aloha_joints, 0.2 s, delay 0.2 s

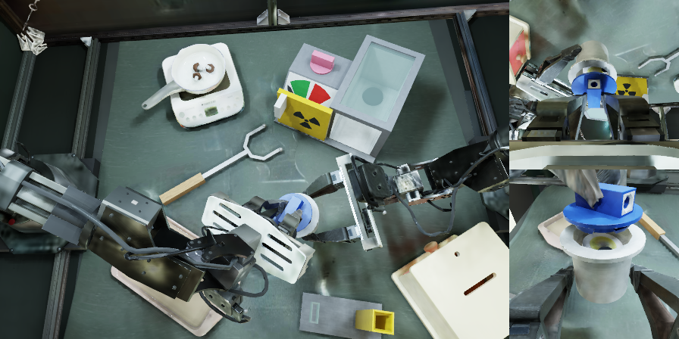R joints 9 6 56 -1 -47 0, -75 -36 118, -17 94 -30, 98 17 0, 53. L joints -25 14 3 42 64 81, -80 -10 190, 44 -47 -76, 58 80 -16, 16. Camera -222 9 732, 36 5 -93, -3 -100 -7
[-0.445, 0.236, 0.053, 0.728, 1.113, 1.407, 0.26, 0.149, 0.111, 0.977, -0.011, -0.815, 0.004, 0.87]

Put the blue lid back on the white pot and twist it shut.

[-0.443, 0.242, 0.055, 0.744, 1.100, 1.391, 0.00, 0.149, 0.111, 0.977, -0.011, -0.815, 0.004, 0.68]
